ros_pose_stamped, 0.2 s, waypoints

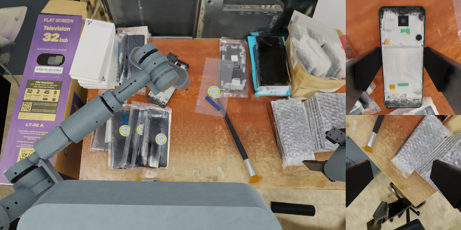R 348 -362 155, 16 19 -97, 76 -66 0, 88. L 587 6 18, 24 -14 -96, -48 -88 1, 65. Camera 190 -12 927, 30 1 -95, 2 -100 0
right_pose: {position: {x: 0.3484, y: -0.3624, z: 0.1554}, orientation: {x: -0.902, y: -0.411, z: -0.115, w: 0.055}}
right_gripper: {position: 0.0877}
left_pose: {position: {x: 0.5873, y: 0.0061, z: 0.0184}, orientation: {x: 0.959, y: -0.246, z: 0.136, w: 0.039}}
left_gripper: {position: 0.0649}

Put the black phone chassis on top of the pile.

right_pose: {position: {x: 0.3483, y: -0.3626, z: 0.1553}, orientation: {x: -0.903, y: -0.411, z: -0.115, w: 0.055}}
right_gripper: {position: 0.0880}
left_pose: {position: {x: 0.5874, y: 0.0058, z: 0.0328}, orientation: {x: 0.959, y: -0.246, z: 0.136, w: 0.039}}
left_gripper: {position: 0.0559}
